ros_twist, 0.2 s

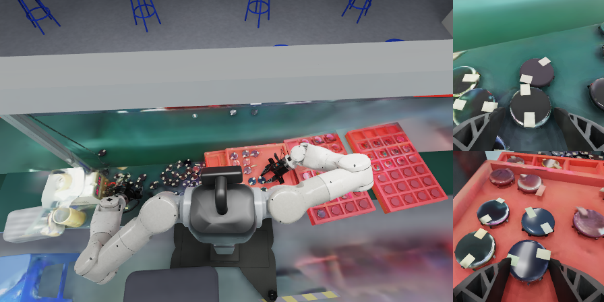R 234 -227 83, -21 67 -71, 96 29 0, 39. L 256 475 13, 68 -19 -71, -27 -96 0, 52. Camera -195 0 1253, 46 -3 -89, -6 -100 0

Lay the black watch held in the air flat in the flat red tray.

right_twist: {linear: {x: 0.002, y: -0.003, z: -0.004}, angular: {x: 0.00, y: 0.00, z: 0.00}}
right_gripper: {position: 0.000}
left_twist: {linear: {x: 0.003, y: 0.002, z: -0.004}, angular: {x: 0.00, y: 0.00, z: 0.00}}
left_gripper: {position: 0.052}
